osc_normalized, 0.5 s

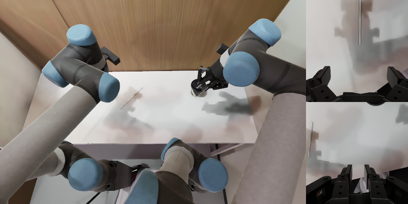R 336 -227 316, 3 31 -95, -40 -87 -30, 20. L 381 198 262, 2 0 -100, -67 -74 -2, 85. Camera -14 -31 869, 45 2 -89, 0 -100 -2

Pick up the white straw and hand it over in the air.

[0.015, 0.039, 0.030, 0.144, -0.046, 0.167, 0.52, 0.097, -0.095, -0.080, 0.000, 0.000, 0.000, -1.00]
